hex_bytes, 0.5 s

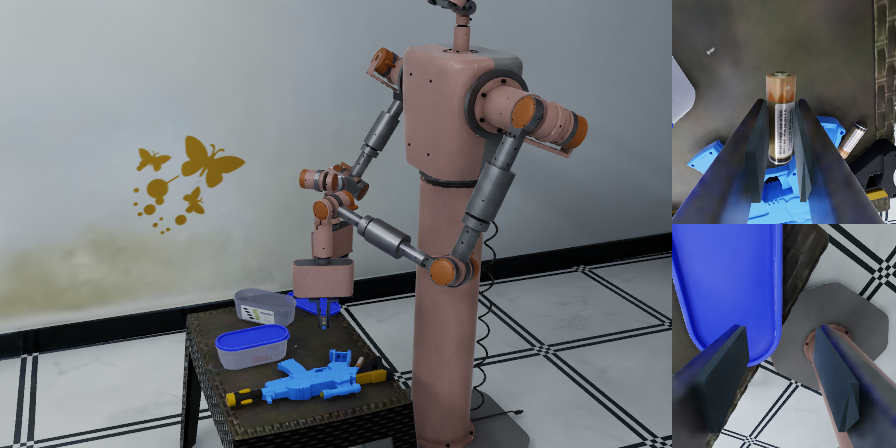R -10 869 1915, 0 100 0, 65 0 76, 37. L -31 853 1637, 0 100 -1, 100 0 6, 13. Camera 941, 0 34 94, 100 0 0

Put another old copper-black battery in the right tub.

80080080080080080088B8EA77D7AB8358B26ABEC1
